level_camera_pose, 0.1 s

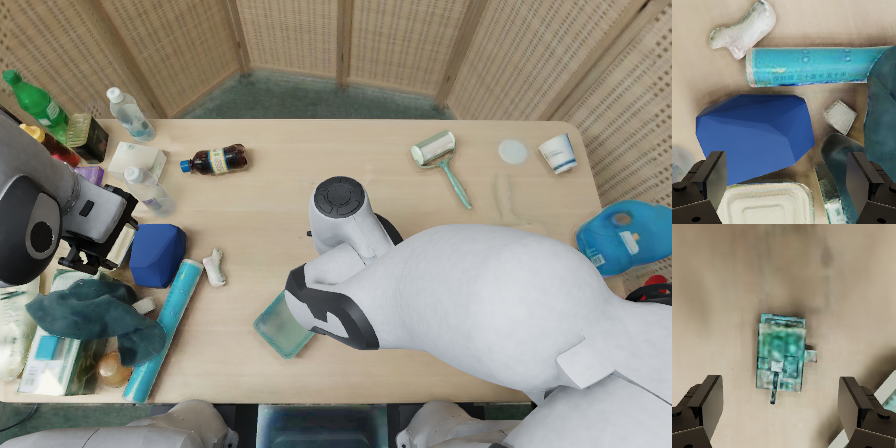R 4 805 226, 0 100 0, -9 0 -100, 61. L -367 638 213, -1 100 -1, -31 -1 -95, 63. Camera 884, 0 93 36, 100 0 0
R501701307500600500491500400061 L408660303499600499469499405063

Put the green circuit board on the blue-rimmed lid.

R502703307500600500490500401061
